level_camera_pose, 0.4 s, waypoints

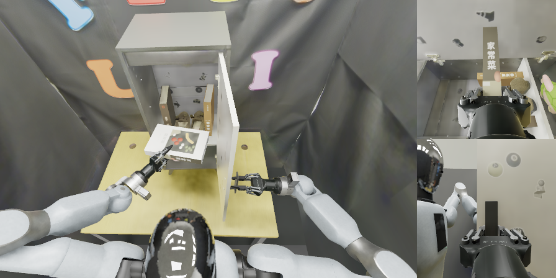R 84 725 361, -99 -17 0, 0 0 100, 30. L -186 729 535, 61 0 79, 0 100 0, 37. Camera 1250, -2 78 63, 100 2 0
R521681340401483500500500600030 L454682384561500579500600500037

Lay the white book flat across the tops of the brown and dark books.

R521681340401483500500500600000 L458652407553498585500600502000
